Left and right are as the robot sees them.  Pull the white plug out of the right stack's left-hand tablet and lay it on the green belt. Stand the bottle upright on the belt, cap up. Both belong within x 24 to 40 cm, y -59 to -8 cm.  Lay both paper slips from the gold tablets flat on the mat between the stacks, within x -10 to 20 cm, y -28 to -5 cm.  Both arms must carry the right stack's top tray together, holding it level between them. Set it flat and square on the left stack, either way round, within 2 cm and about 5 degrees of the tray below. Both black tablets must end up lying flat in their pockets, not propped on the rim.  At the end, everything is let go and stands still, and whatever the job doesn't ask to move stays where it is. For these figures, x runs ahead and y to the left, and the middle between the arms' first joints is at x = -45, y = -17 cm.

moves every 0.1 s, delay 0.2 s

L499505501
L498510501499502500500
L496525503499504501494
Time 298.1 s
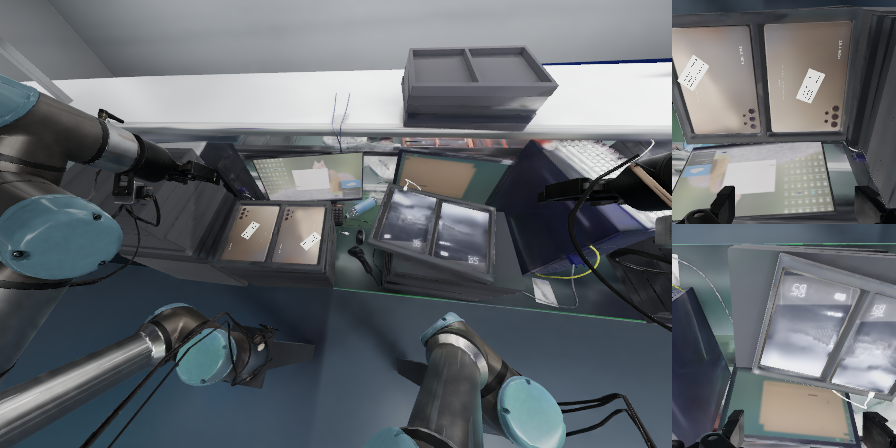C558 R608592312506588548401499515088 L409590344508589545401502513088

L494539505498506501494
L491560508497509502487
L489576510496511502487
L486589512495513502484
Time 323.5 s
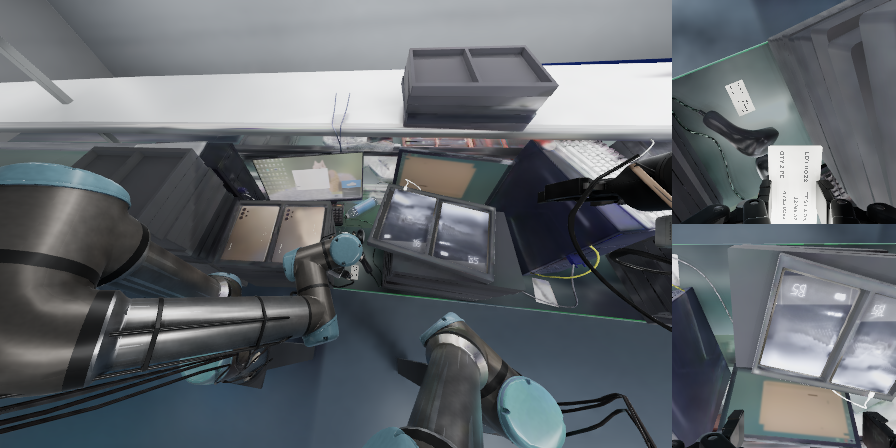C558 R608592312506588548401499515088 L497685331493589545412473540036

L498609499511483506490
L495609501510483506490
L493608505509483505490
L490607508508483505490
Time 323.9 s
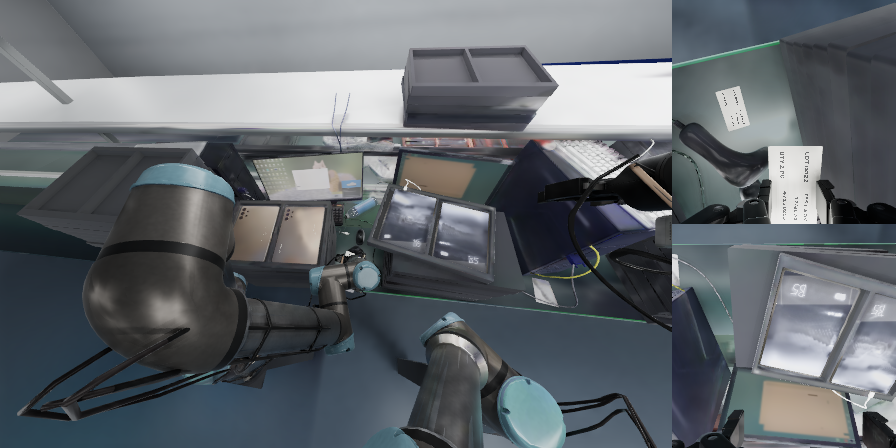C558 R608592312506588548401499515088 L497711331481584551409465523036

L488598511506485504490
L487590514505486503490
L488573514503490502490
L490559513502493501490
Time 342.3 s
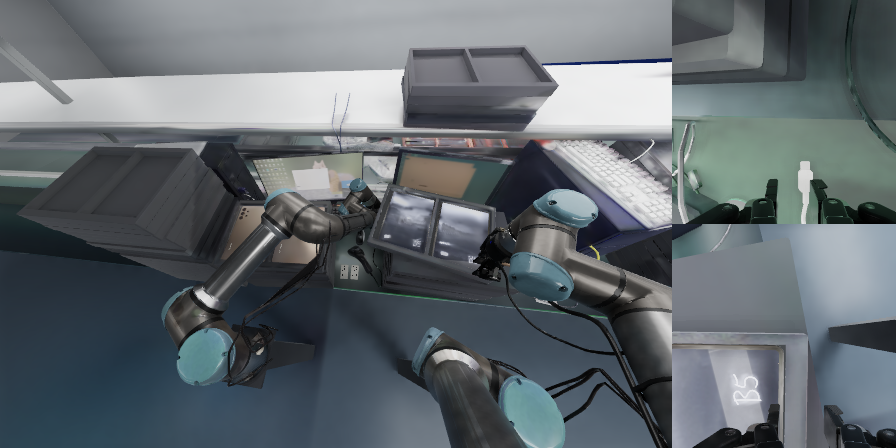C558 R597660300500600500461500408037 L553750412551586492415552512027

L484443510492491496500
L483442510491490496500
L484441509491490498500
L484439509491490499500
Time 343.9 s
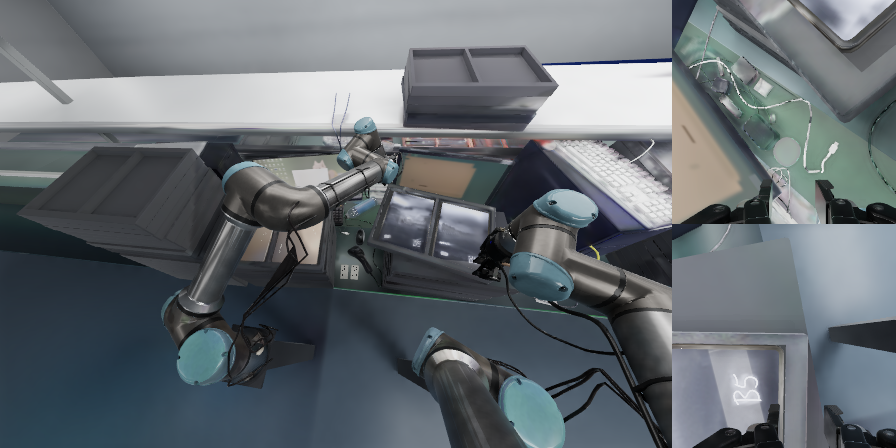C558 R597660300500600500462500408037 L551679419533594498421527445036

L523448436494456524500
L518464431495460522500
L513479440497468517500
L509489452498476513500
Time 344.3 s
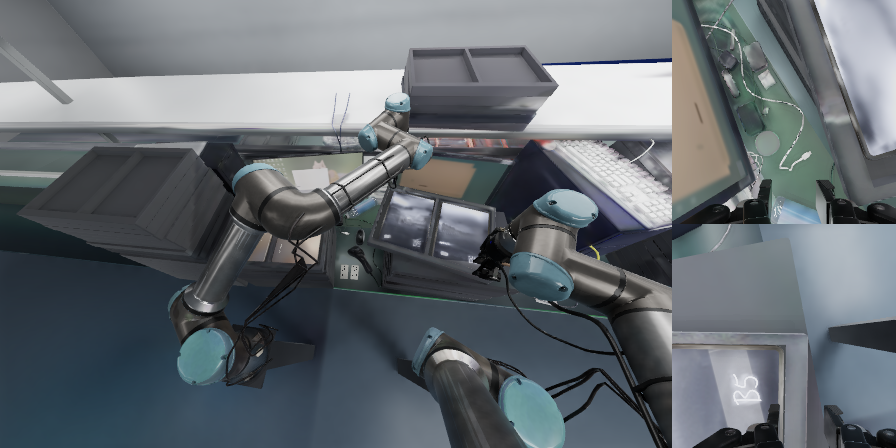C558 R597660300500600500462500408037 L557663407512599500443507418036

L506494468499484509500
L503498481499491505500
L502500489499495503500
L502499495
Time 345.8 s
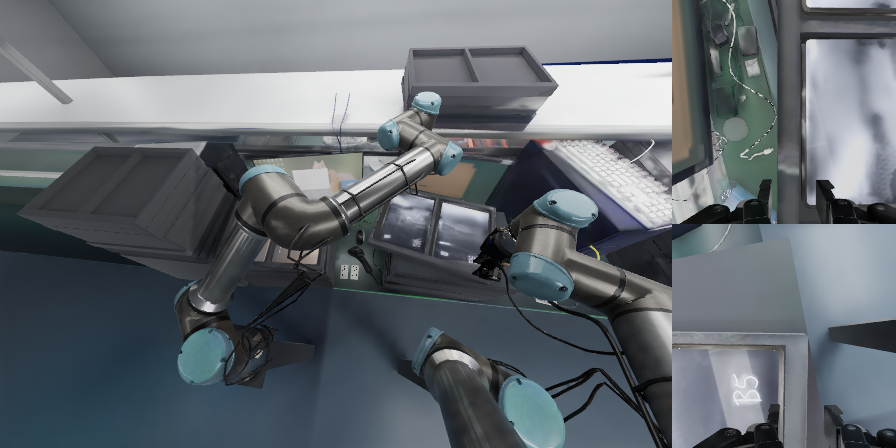C558 R597660300500600500462500408037 L559660394501600500461500408036

R500506501 L501507500
R500513501 L502513500
R500523502 L503523501
R499531502 L503531500
R499531502 L502532500
R499530501 L501530500
R499521500 L500522500
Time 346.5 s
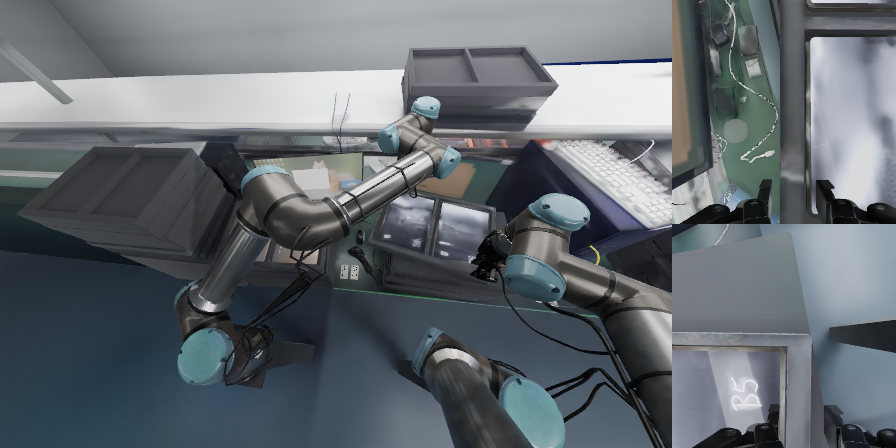C558 R597665301500600500461500408037 L560665395501600500461500408036

R499514500 L500515500
R499508500 L500509499
R499504500 L499505499
R499502500500500500463 L499503499500500500464
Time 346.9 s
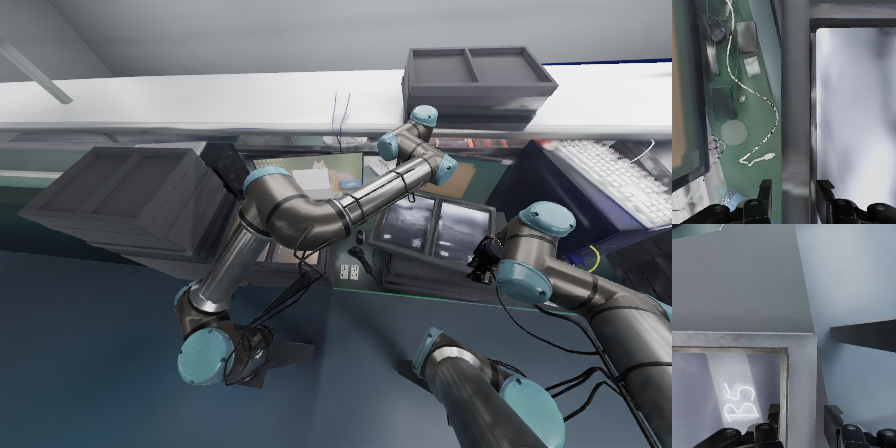C558 R597670301500600500461500408037 L561670395501600500461500408036

R499501500500500500463 L499502499500500500464
R499501500500500500463 L499501499500500500464
hold
R500500500500500500471 L500498500500500500475
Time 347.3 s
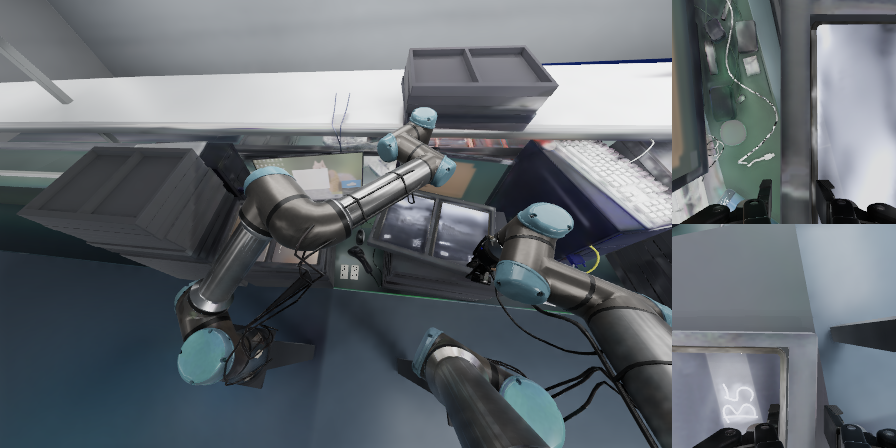C558 R597671301500600500461500408029 L560671395500600500461500408025

R499497499500500500480 L500498499500500500480
R499497499500500500480 L500498500500500500480
R499497499500500500480 L500498500500500500480
R500498500 L500498500
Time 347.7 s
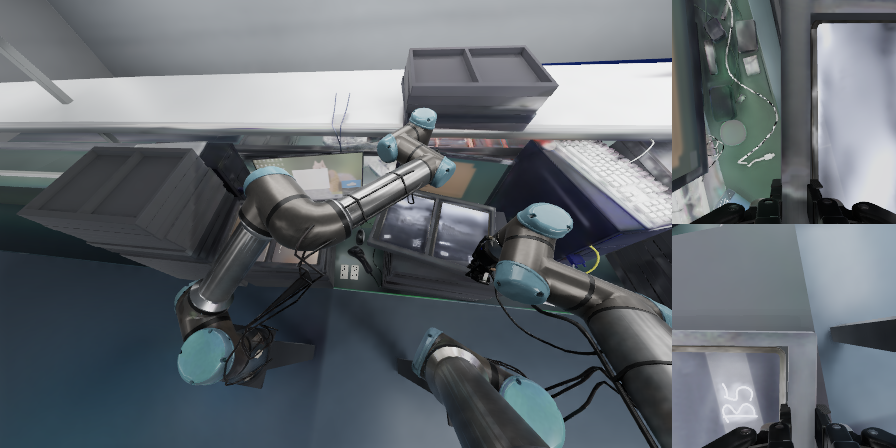C558 R596671301500600500461500408021 L560671395500600500461500408021

R500498500 L500498500
L501498501
L501498501
L501498501
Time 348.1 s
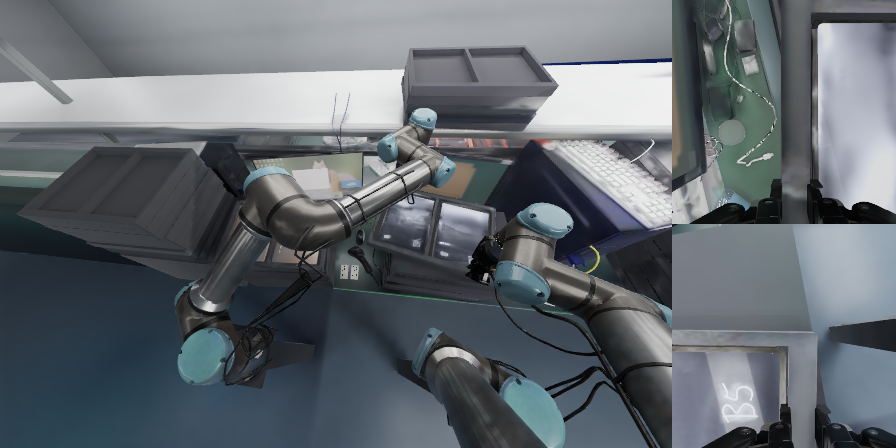C558 R596670300500600500461500408021 L560671395500600499461500408021

L501498501
hold
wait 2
R501499501 L500496500
R501497502 L500493500
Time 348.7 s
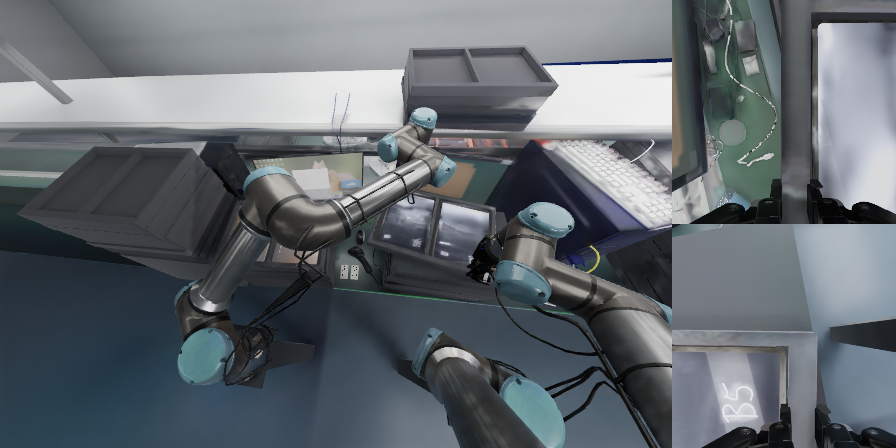C558 R596670301500600500461500408021 L560671395500600500461500408021

R499488502 L497485500
R496480502 L495477499
R484473502 L481471499
R473469501500499500490 L468469498500499500490
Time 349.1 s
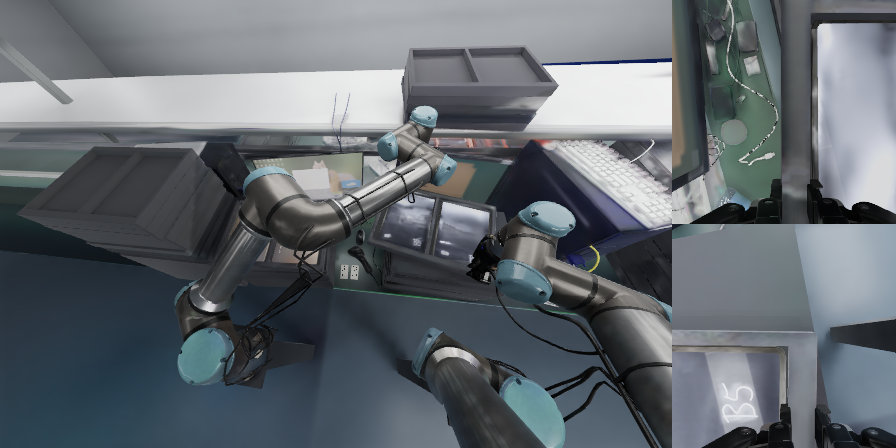C558 R596669301500600500462500408021 L560669395500600500462500408021

R458468502500498500490 L451468497500498500490
R447468501500497500490 L437471496
R437473503500496500490 L424476496499496500490
R430477503500495500490 L414481495499495500490
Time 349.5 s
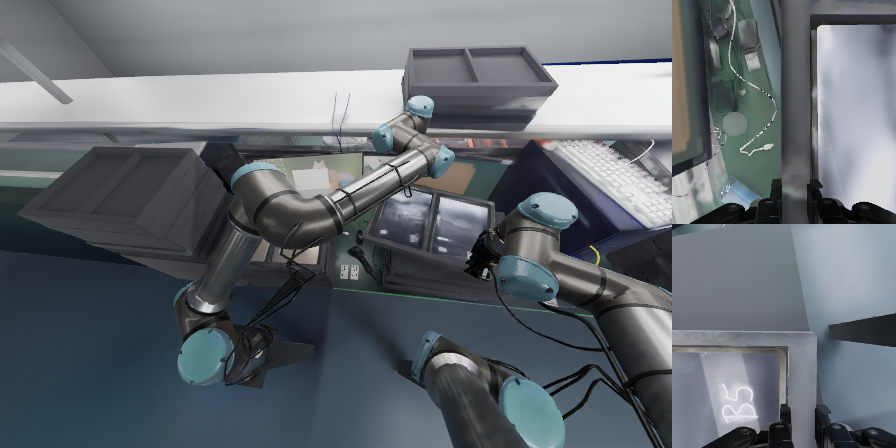C558 R589661302500600500462500407021 L552660395501600500463501407021

R421485504500494500490 L401488494499494500490
R414490505500493500490 L392494493499493500490
R409495505500492500490 L384499492500492501490
R405498505500492500490 L379501491500492501490
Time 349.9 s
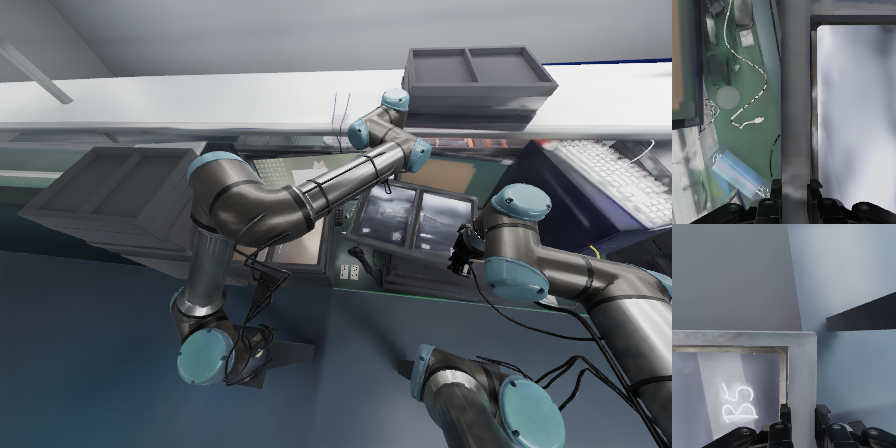C558 R572656303500600500467500406021 L531655395501600500467500406021

R404499506500492500490 L377503491500492501490
R402500506500492500490 L376503491500492500490
R402500506500492500490 L376504491499492500490
R402501507500491500490 L376504490499492500490
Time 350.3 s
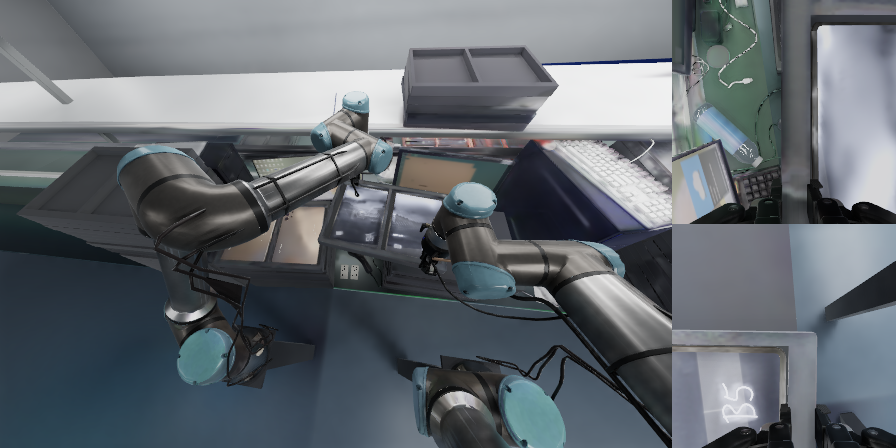C558 R550655305500600500473500404021 L503655394501600500473501404021

R401501507500491500490 L375504490499492500490
R401501507500491500490 L376504490499492500490
R401501507500492500490 L376504489500492500490
R401501506500492500490 L376504489500492500490
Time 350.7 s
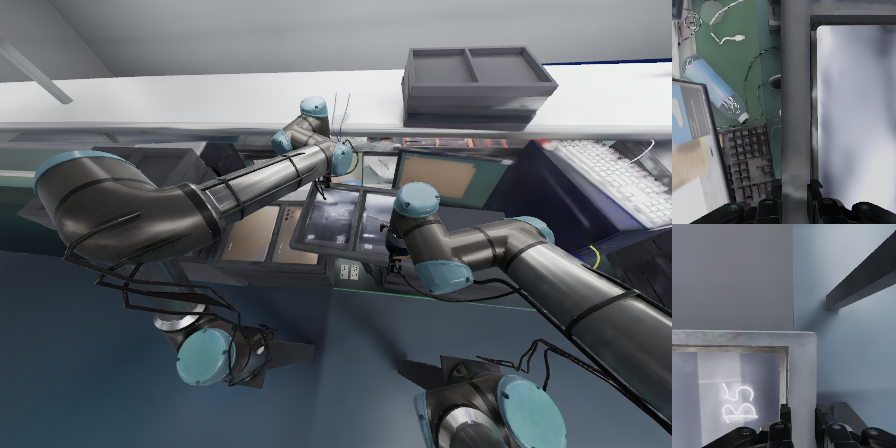C558 R527655308500600500480500402021 L473655393501600500480500402021

R401502506499492500490 L377505489500492501490
R402502507499492500490 L378505489500492501490
R402504505499494500490 L384506491499493501490
R402505503499496500490 L389507493499495501490
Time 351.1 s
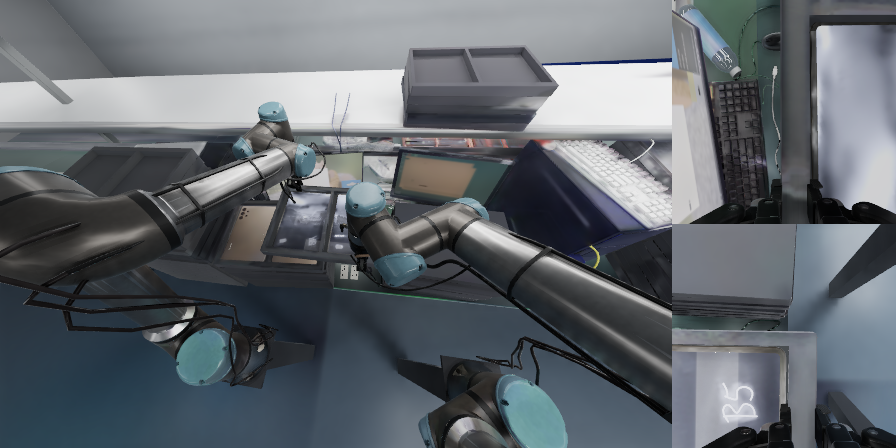C558 R503655310500600500487500401021 L444655392501600500486501401021

R405506500 L398508495
R408506499 L404508496
R418506498 L416508497
R427506498 L425508497
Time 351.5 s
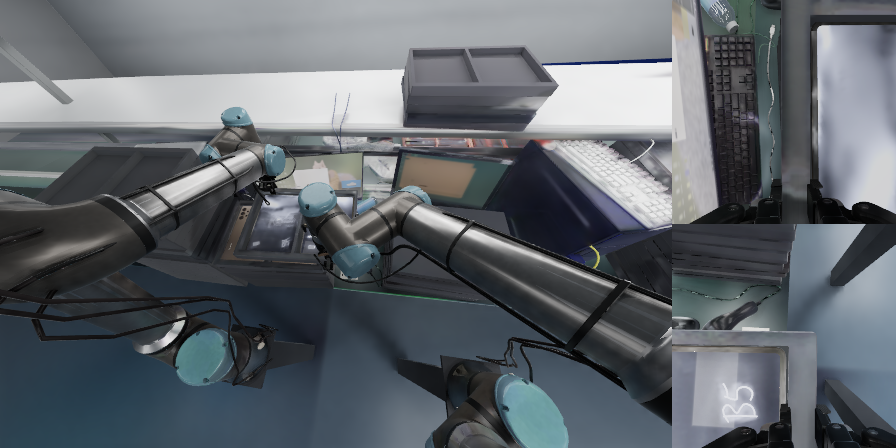C558 R480656312500600500490500400021 L418656391500600500490500400021

R442509498 L441511497
R454512498 L453514497
R469516498 L468519497
R479519498 L478522497
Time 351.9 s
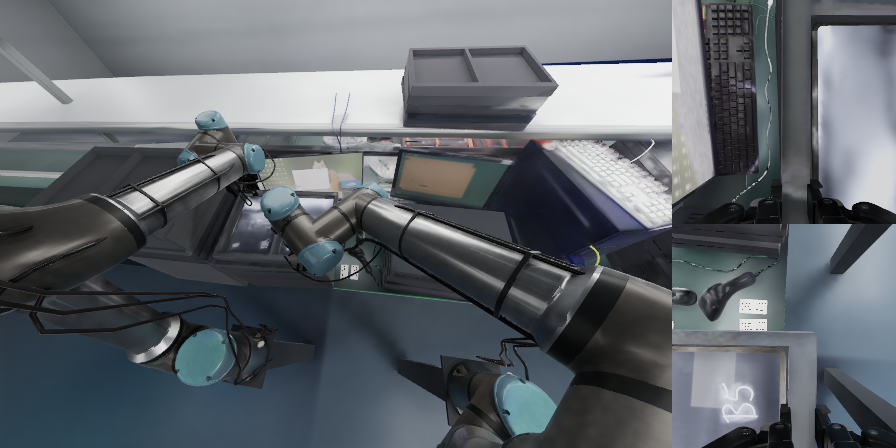C558 R464657312500600500491500400021 L401657391500600500491500400021

R487519498 L486522497
R493518498 L492522497
R496514498 L495517498
R498510498 L497514498
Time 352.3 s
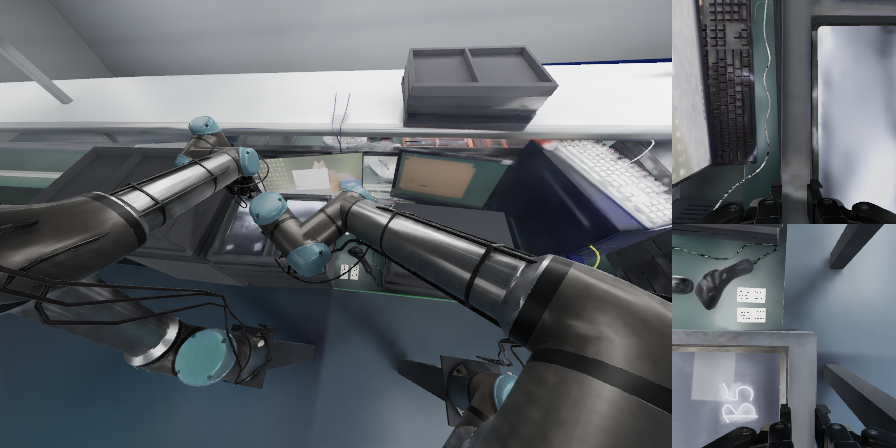C558 R459661312500600500491500400021 L397660391500600500491500400021

R500506498 L498510497
R500504498 L499508497
R501504498 L499506497
R501503498 L499506497
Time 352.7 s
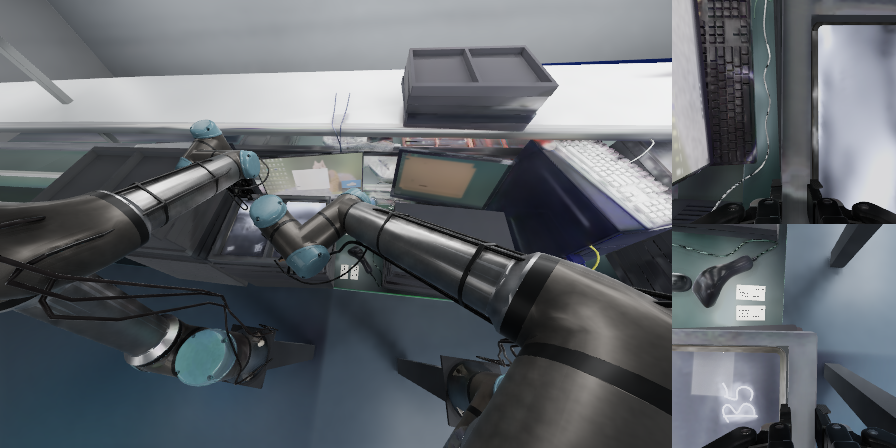C558 R458663312500600500491500400021 L396662391500600501491501400021

R501503498 L499505497
R501503498 L500504497
R501503498 L500503498
R501502499 L501501499
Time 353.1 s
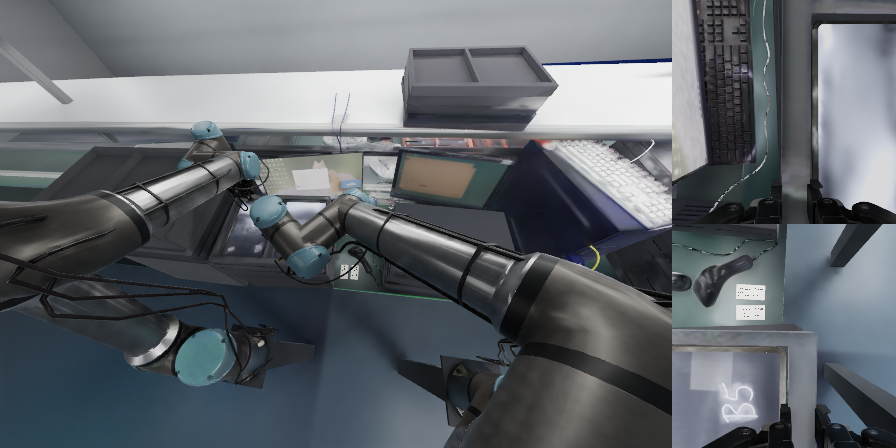C558 R458663312500600500491500400021 L396663391500600500491500400021

R501502499 L501501499
R501502499
R501502499
R501502499
R501502499
R501502499
R501502499
R501502499
R501502499500500500521 L501500499500500499521
R501502499500500500521 L501500499500500499521
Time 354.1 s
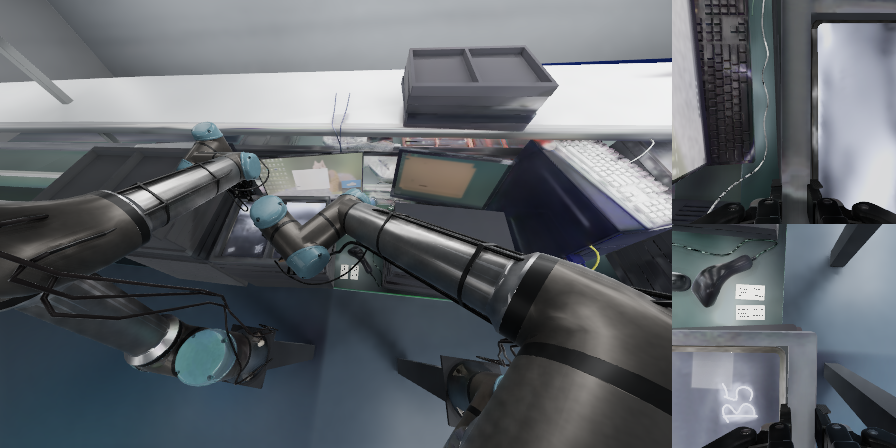C558 R458663312500600500491500400021 L396664391500600500491500400021

R501502499500500500521 L501500499500500499521
R501502499500500500521 L501500499500500500521
R501502499500500499521 L501499499500500500518
R500499500500500500506 L500498500
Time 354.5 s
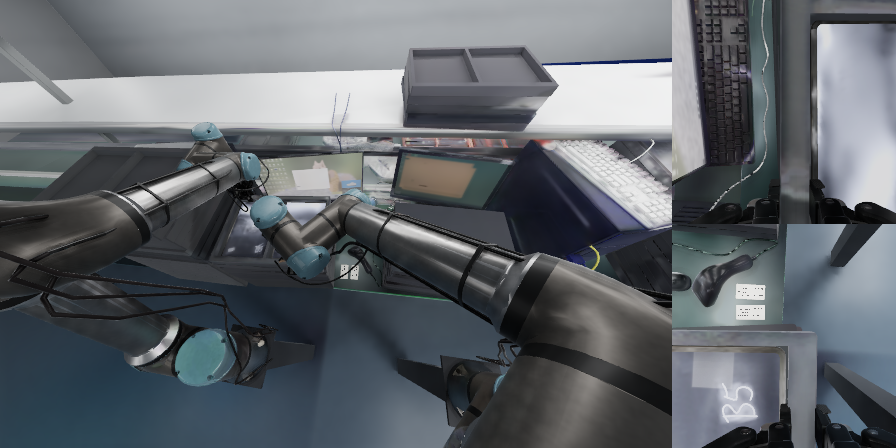C558 R458664312500600500491500400036 L396664391501600500491500400040

L500498501
L500498501
L500498501
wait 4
R500494500 L500493501
R500489500 L500487500
R506474500 L508477506500499501500
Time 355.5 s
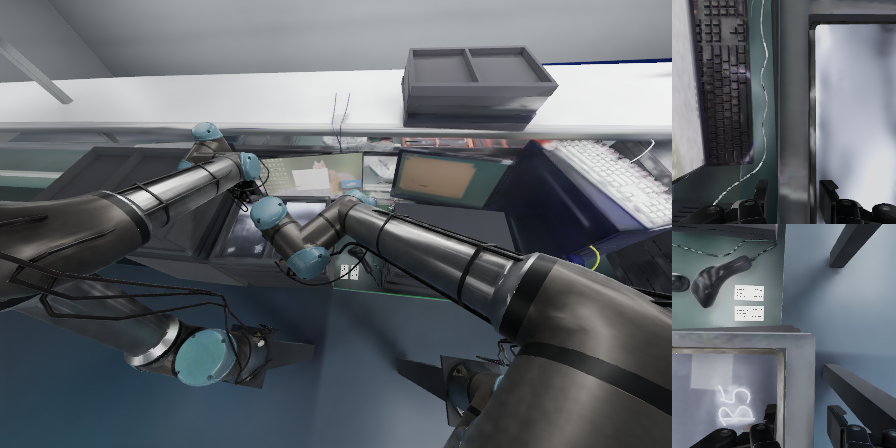C558 R458664312500600500491500400042 L396664391501600500491500400042

R511461499 L517467511501498502500
R536460495500504500507 L539473525502494504500
R558463491500507500507 L559481537503491506500
R580471488500510500512 L575498545504488508500
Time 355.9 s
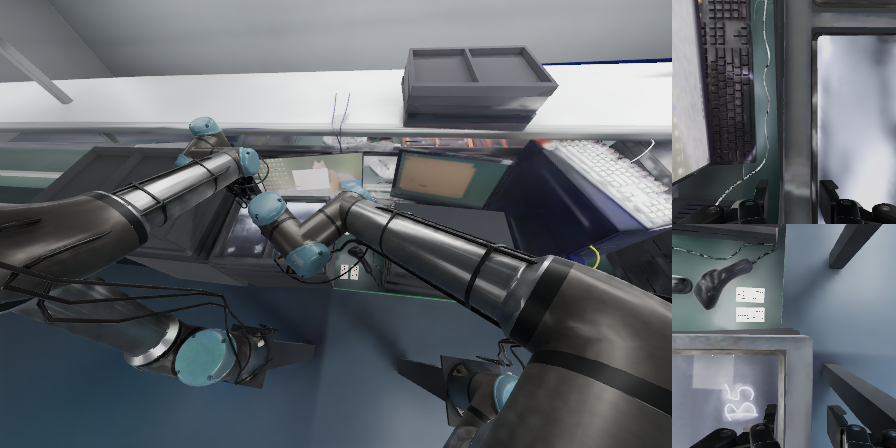C558 R460657311500600500490500400042 L398658392500600500492500400042

R595480485500512500512 L586515548505486509500
R603485483500512500515 L591530546506485510500
R606488482500513500511 L594542542506484510500
R608489482500513500515 L594552536507484510500
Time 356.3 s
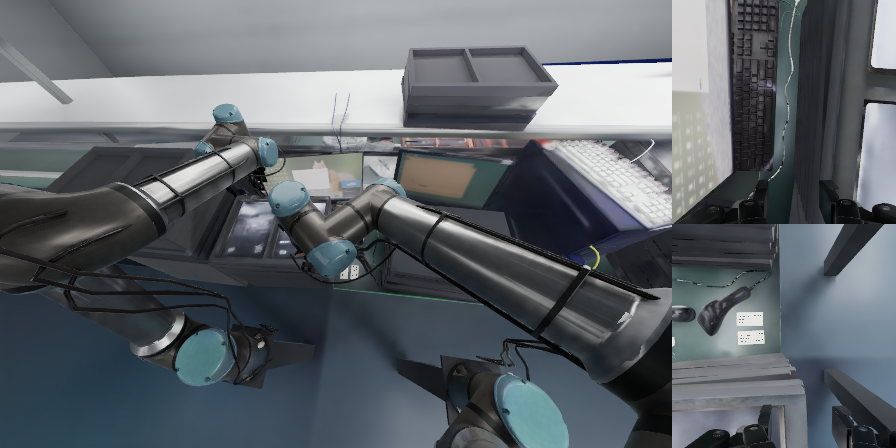C558 R479650309500600500482500402051 L416657403493600504502504400042

R608490481500513500512 L594559531508484510500
R609490481500513500515 L593565525508484510500
R609491481499513500511 L592568520509485510500
R609491481499513500515 L590571515509485510500
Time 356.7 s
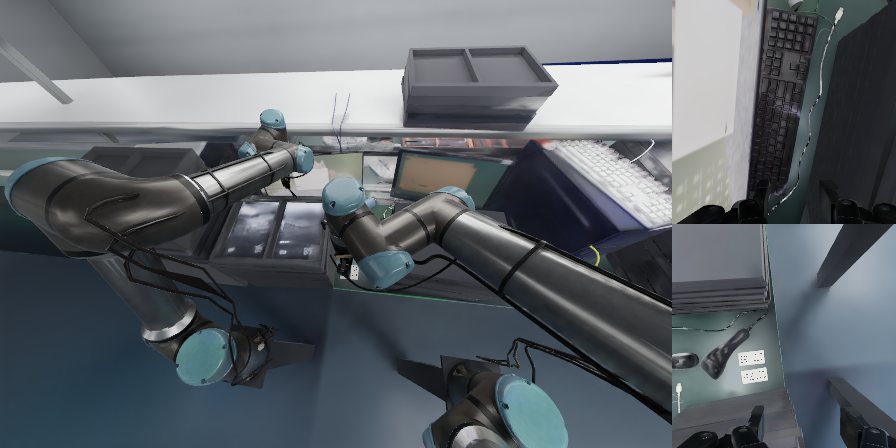C558 R505646305500600501471500404062 L439669411484598508515511402042

R608491481499513500511 L589573511509485510500
R607491481500513500515 L588576507510486510500
R606491481500513500511 L587578504510486509500
R597492482500512500513 L584581501511486508500
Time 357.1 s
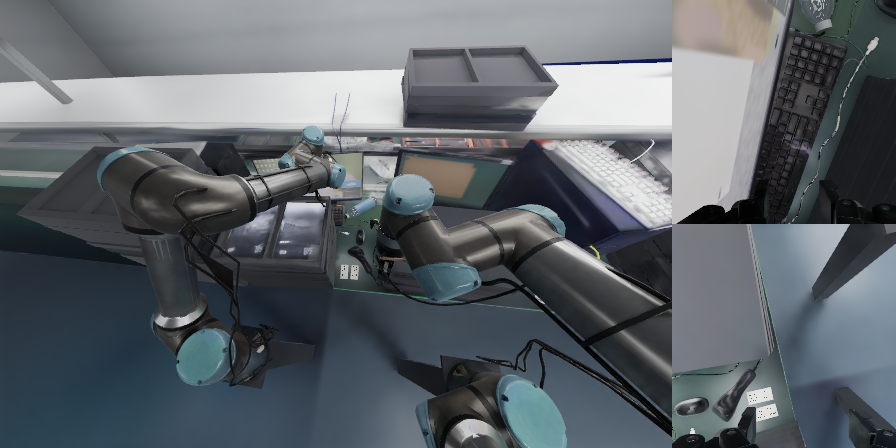C558 R532644300500600500461500408074 L460685415474596513526520405042

R587493484500510500509 L582583499512487507500
R568495487499508500508 L577587497513488505500
R551496490499506500505 L572591497514489503500
R533498493499504500500 L560592497515491499500
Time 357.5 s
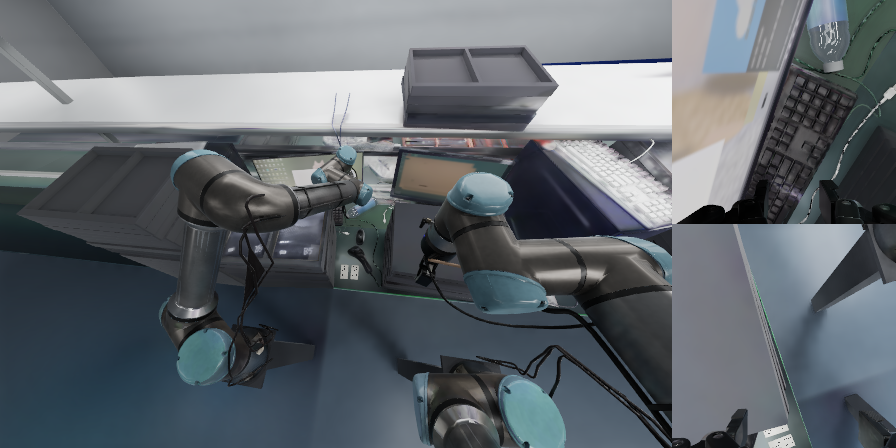C558 R554641297500600501452500412085 L481704415466592519534530411042

R519500495 L550593498515492496500
R510501497 L537587499514495493500
R505501498 L527582501514496492500
R502502498 L518567501511498493500
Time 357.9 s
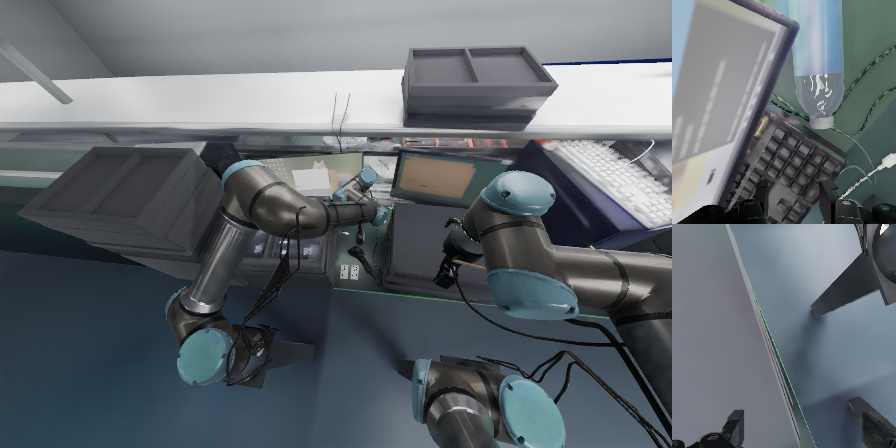C558 R562640295500600500449500414088 L495725415466590527541541418042

R501502499 L510555499508498494500
R500502499 L504538498505499496500
L501525498503499498500
L499516497
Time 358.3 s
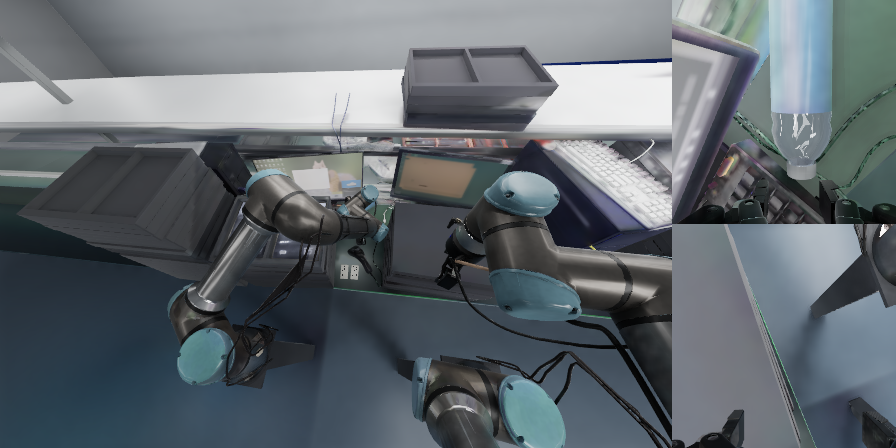C558 R563641295500600500449500414088 L500739416471589535546545423042

L497510497
L497508497
L496506497
L497505497
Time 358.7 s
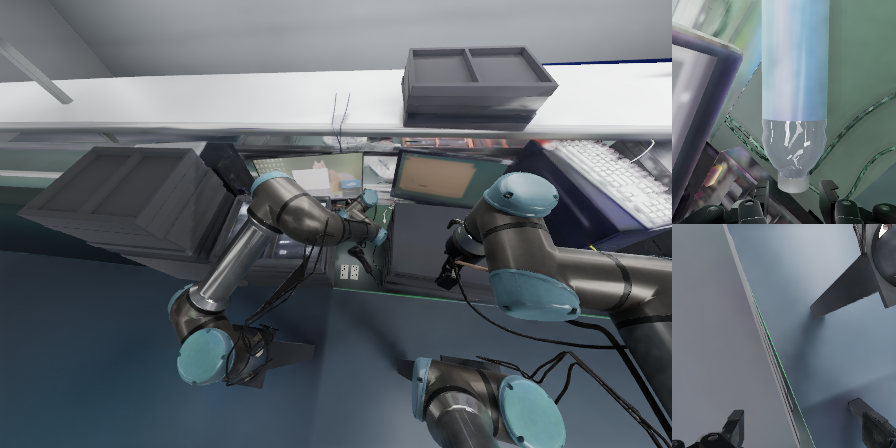C558 R563641295500600500449500414088 L501742416472589536547546424042

L497504498
L498502499
hold
hold
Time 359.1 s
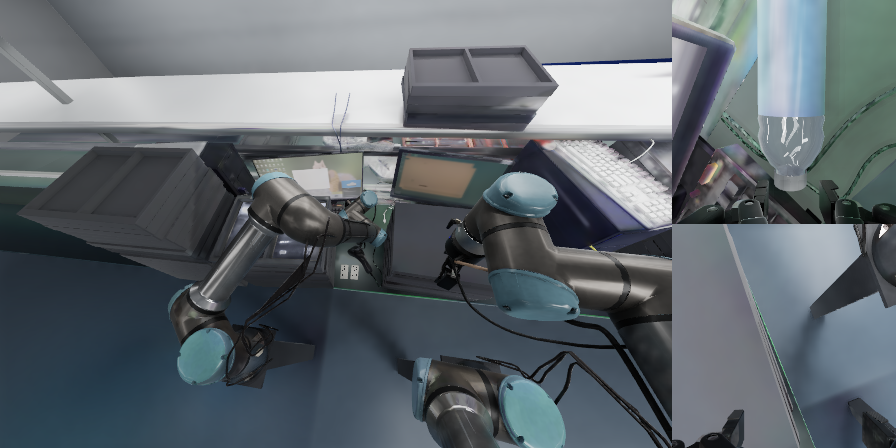C558 R562641295500600500449500414088 L500743415472589536547546424042

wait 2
L499503503501501501500
L498508505503501502500
L495513507505501503500
L494518510506500503500
L495519510505500502500
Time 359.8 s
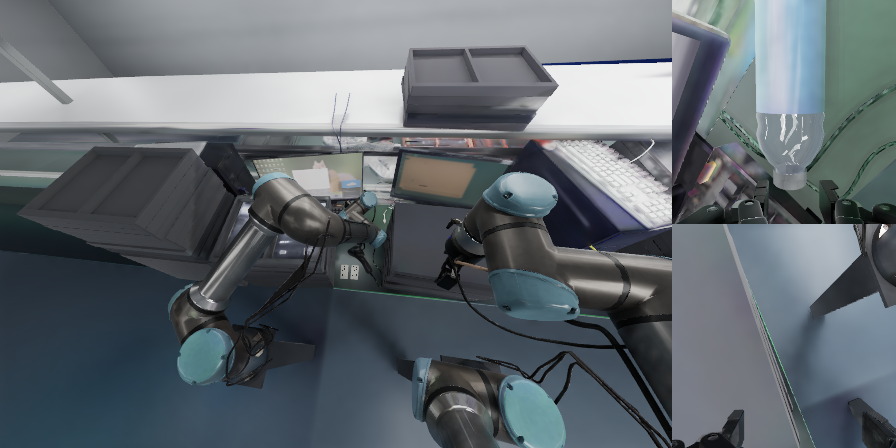C558 R562641295500600500449500414088 L499745415470588537546547424042

L496518511504500501500
L496517510
L496515510
L497511508
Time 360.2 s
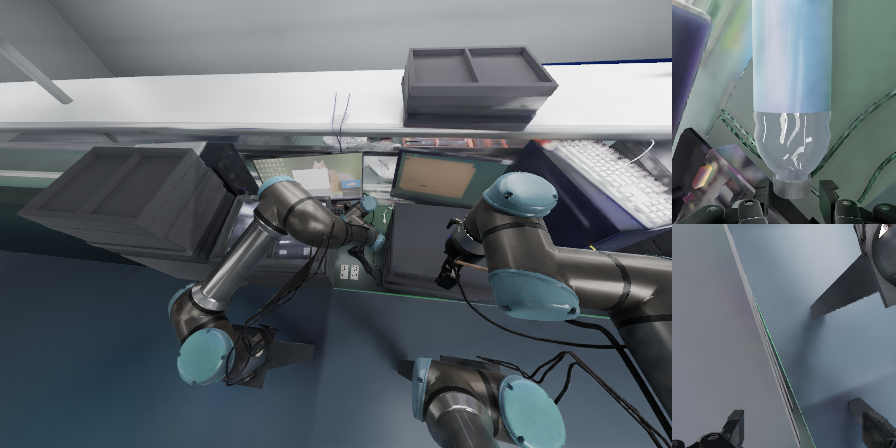C558 R562641295500600500449500414088 L497749417469586540544551426042

L499506506
L500503504500500500460
L501501503500500500460
L501500502500500500460
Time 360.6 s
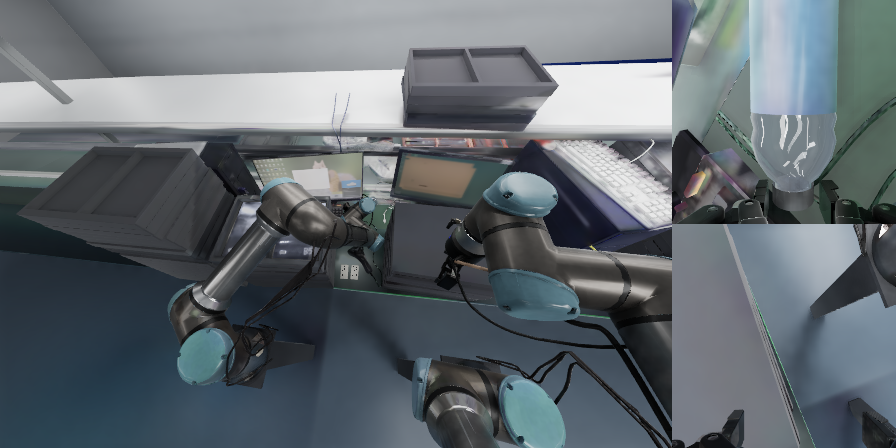C558 R562641295500600500449500414088 L496752419469586541544551426042

hold
L502499501500500500470
L501499501500500500471
L501499501500500500471
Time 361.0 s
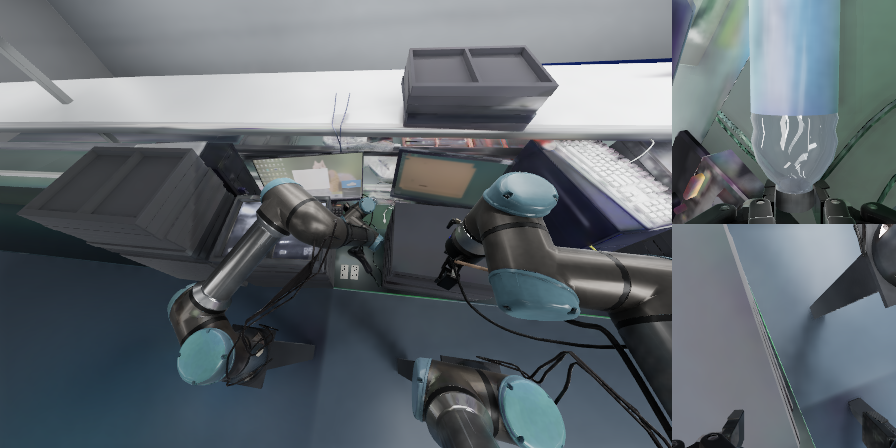C558 R562641295500600500449500414088 L496752419469586541544551426030

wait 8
L501495498
L502489497
L503482495504507504490
L505475493508515508490
L507471492513523513490
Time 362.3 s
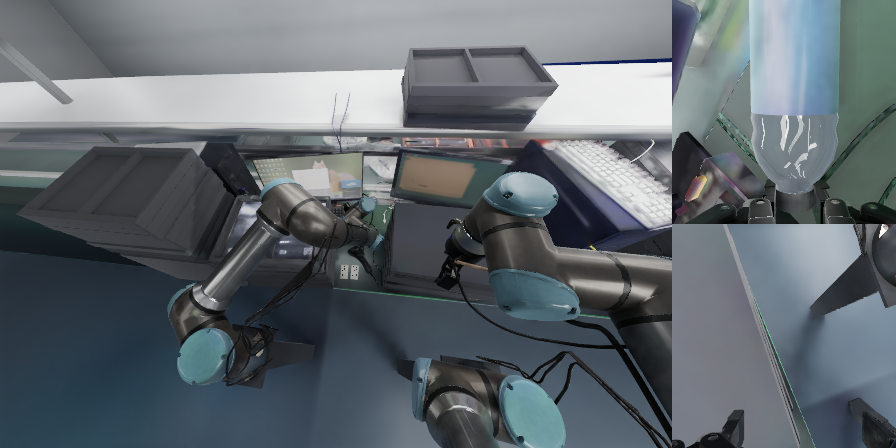C558 R562641295500600500449500414088 L497751419469586541544551426030

L508470492516529516490
L510468492518532519490
L512466493520534521490
L514464494521535523490
